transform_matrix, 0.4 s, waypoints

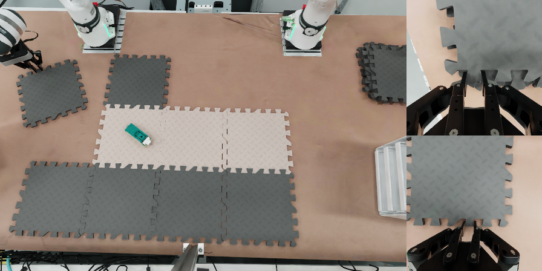R 184 -798 14, 11 5 -99, 38 -92 0, 26. L 85 1086 55, 1 1 -100, -12 -99 -1, 25. Camera 872 45 1041, -32 -2 -95, -2 100 -1
right matrix: 0.917 0.383 0.110 0.184 0.380 -0.924 0.049 -0.798 0.120 -0.003 -0.993 0.014; gripper: 0.026
left matrix: 0.992 -0.124 0.006 0.085 -0.124 -0.992 0.006 1.086 0.006 -0.007 -1.000 0.055; gripper: 0.025

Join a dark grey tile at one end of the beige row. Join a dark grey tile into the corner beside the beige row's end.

right matrix: 0.916 0.383 0.115 0.184 0.380 -0.924 0.048 -0.796 0.125 0.000 -0.992 0.017; gripper: 0.000
left matrix: 0.992 -0.124 0.003 0.084 -0.124 -0.992 -0.002 1.084 0.004 0.002 -1.000 0.056; gripper: 0.000
